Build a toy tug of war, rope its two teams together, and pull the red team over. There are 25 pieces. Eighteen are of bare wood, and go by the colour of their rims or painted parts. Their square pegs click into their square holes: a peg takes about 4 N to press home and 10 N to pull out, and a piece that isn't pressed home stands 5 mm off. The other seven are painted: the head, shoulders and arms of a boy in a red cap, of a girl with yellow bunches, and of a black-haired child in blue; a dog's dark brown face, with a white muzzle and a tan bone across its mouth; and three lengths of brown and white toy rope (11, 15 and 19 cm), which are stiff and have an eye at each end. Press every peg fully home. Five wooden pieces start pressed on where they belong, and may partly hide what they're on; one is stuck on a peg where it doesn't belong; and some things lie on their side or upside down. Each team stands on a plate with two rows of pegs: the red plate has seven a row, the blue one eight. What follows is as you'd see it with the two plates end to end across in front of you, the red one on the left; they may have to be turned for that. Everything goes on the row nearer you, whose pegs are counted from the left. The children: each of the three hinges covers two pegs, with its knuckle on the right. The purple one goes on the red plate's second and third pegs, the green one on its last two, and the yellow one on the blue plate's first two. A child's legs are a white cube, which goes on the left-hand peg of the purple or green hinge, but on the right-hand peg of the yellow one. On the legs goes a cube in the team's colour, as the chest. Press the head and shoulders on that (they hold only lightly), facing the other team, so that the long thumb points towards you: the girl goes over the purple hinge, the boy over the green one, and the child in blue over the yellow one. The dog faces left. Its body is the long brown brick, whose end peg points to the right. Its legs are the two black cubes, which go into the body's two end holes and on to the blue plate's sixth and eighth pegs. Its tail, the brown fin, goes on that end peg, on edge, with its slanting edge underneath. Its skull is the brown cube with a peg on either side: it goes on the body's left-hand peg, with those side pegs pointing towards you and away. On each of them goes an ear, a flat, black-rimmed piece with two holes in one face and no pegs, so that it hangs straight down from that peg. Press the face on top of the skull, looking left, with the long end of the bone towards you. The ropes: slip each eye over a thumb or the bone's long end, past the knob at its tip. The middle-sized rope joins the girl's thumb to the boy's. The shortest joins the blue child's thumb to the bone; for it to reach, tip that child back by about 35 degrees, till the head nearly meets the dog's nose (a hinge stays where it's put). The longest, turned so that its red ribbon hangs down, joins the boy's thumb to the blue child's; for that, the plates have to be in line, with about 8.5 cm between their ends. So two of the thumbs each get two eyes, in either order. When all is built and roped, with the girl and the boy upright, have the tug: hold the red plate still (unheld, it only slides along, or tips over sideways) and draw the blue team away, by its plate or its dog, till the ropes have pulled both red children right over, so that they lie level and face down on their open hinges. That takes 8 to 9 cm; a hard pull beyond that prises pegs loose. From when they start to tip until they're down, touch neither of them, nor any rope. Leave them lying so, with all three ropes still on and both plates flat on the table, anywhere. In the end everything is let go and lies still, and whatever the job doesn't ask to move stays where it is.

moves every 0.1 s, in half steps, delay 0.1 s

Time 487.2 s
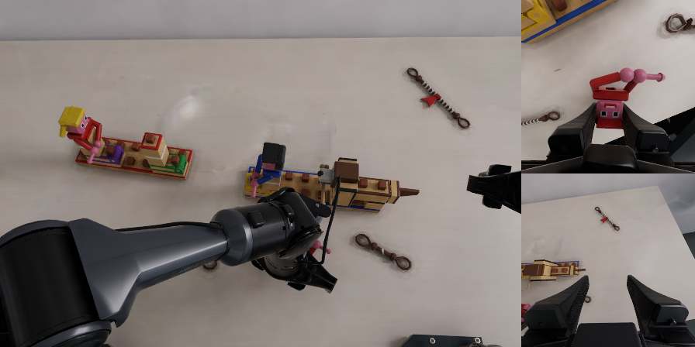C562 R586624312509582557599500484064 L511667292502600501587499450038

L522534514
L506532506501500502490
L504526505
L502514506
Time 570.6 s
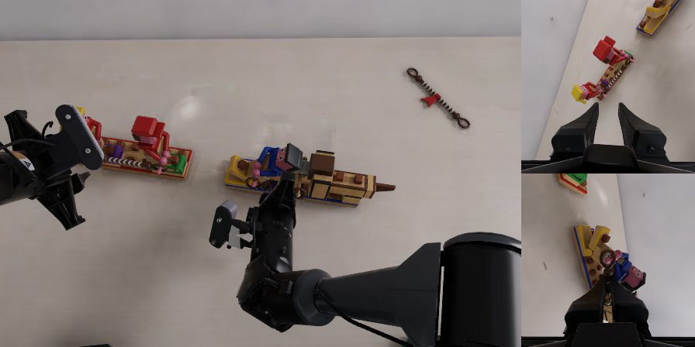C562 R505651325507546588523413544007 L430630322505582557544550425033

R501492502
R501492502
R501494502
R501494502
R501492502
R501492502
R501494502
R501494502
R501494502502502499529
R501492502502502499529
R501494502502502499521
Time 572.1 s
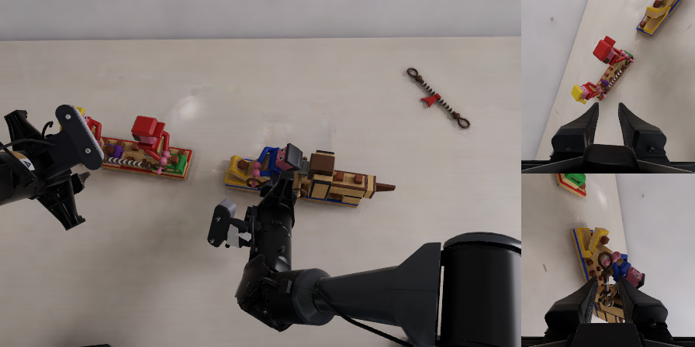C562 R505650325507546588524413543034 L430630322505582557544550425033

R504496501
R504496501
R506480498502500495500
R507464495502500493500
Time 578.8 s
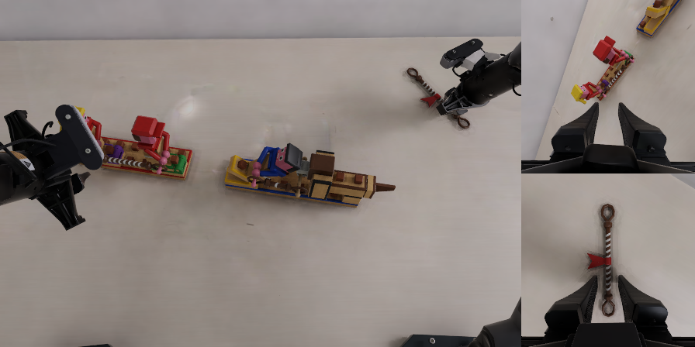C562 R600672383484594530586499550034 L430630322505582557544550425033

R499500504
R499500504
hold
hold
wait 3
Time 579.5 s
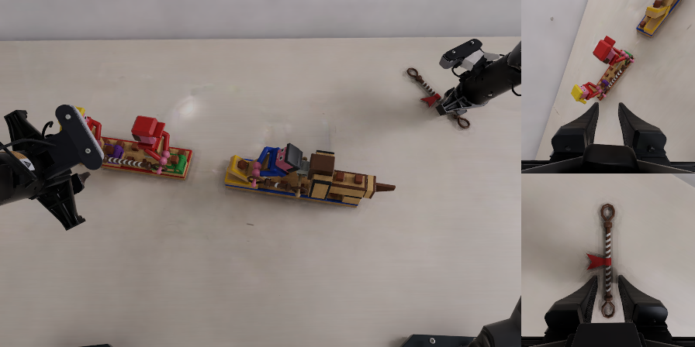C562 R600672384484594530586498550034 L430630322505582557544550425033

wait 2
R499500503501502497500
R502500506505502496500
R501500504504502494500
R504502499504502494500
R502500495502502493500
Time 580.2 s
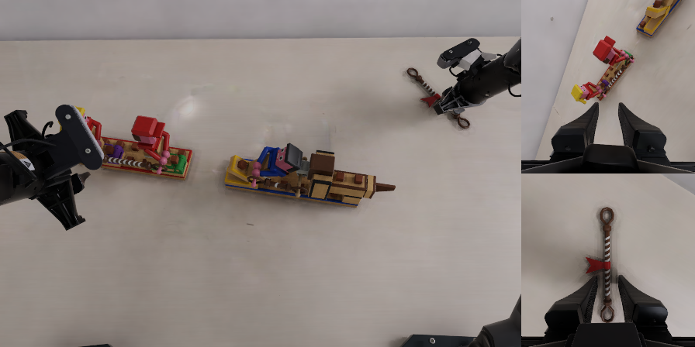C562 R600673385486594532586496550034 L430630322505582557544550425033

R502498493502502493500
R502496493
R502496493
R504496494
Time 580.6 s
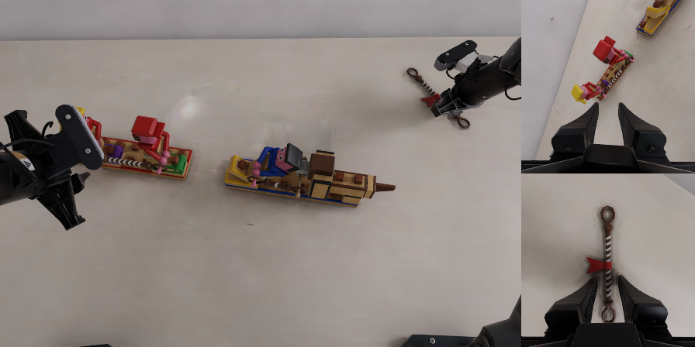C562 R600673385488594533586493550034 L430630322505582557544550425033

R504496494
R504496494
R504496494
R504496494
R502496495
R501498497
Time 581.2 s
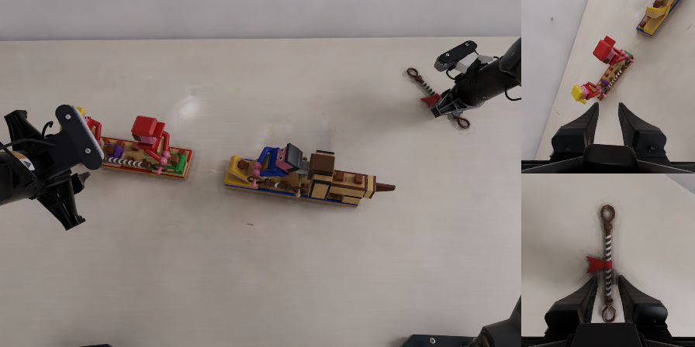C562 R600673384489594533586493550034 L430630322505582557544550425033

R501498497
hold
hold
hold
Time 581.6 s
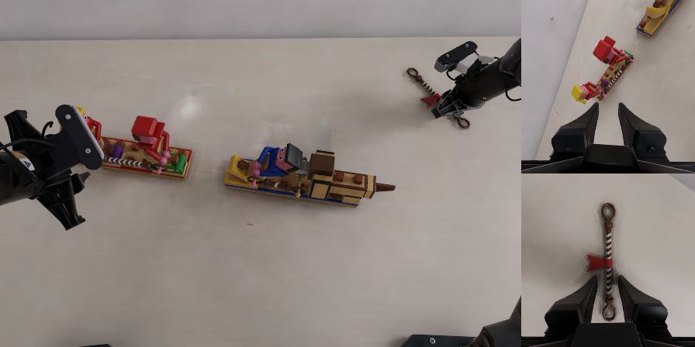C562 R600673384489594533586493550034 L430630322505582557544550425033

hold
R501498502500500500466
R501498502500500500466
R501498502500500500480
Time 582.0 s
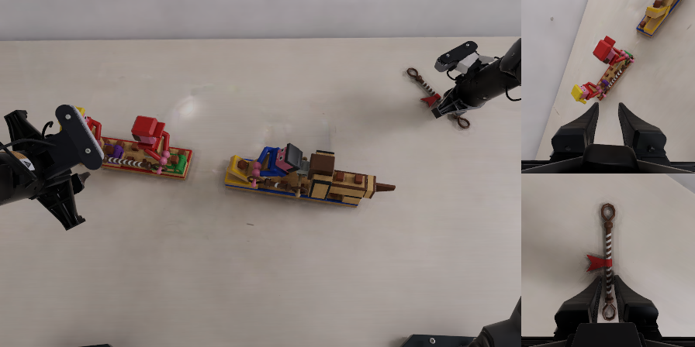C562 R600672384489594533586493550007 L430630322505582557544550425033

R501500502500500500494
R501500502500500500494
R501498502500500500494
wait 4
R499486498499500503494
R498472494497500503494
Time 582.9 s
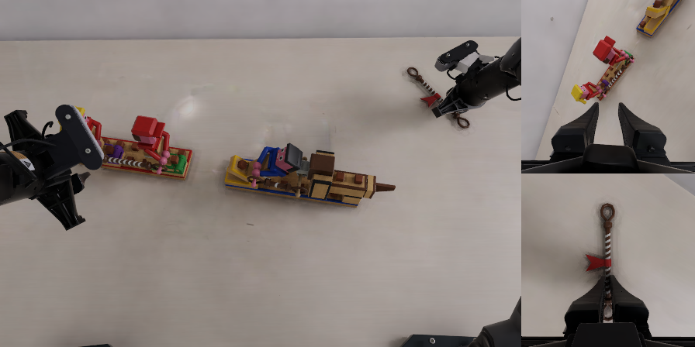C562 R600672384489594533586493550007 L430630322505582557544550425033

R484468491494500500494
R471466491493502498494
R438468481491502486494
R409470470486500479494
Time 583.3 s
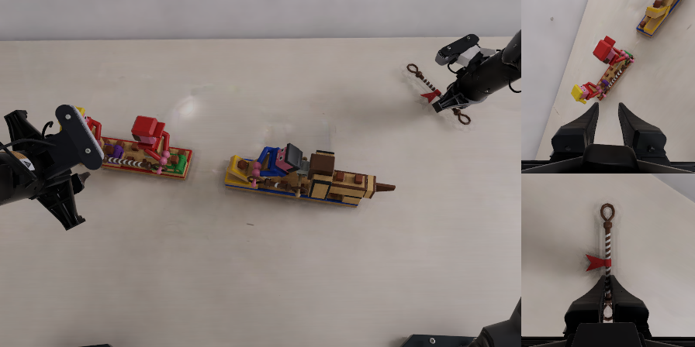C562 R596667383491595530587493549007 L430630322505582557544550425033

R382456454491494463494
R370442443496488451494
R372422443510484444494
R380408446521484444494
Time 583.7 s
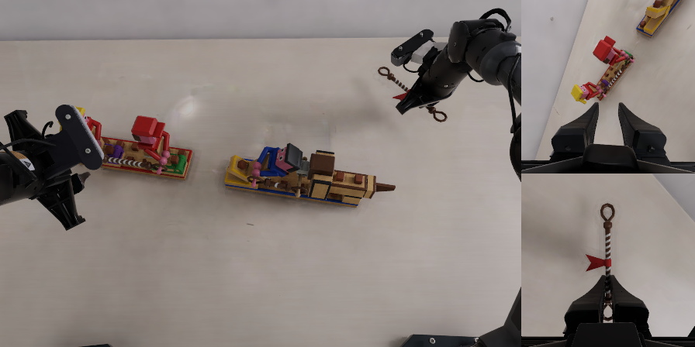C562 R575657376513595529579473555007 L430630322505582557544550425033

R390396451533482448494
R393390454541480454494
R400390456546476463494
R403392459549474470494
